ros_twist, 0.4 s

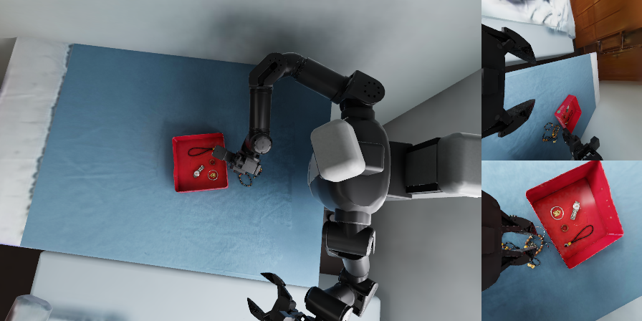R 400 -28 82, 23 -22 -95, -29 -95 14, 28. L 267 445 233, 74 -32 -60, -38 -93 3, 92. Camera 348 179 1253, 2 -18 -98, -99 -13 0

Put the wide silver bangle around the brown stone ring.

right_twist: {linear: {x: -0.011, y: 0.005, z: -0.036}, angular: {x: -0.02, y: 0.00, z: -0.05}}
right_gripper: {position: 0.028}
left_twist: {linear: {x: 0.000, y: 0.000, z: 0.000}, angular: {x: 0.00, y: 0.00, z: 0.00}}
left_gripper: {position: 0.092}
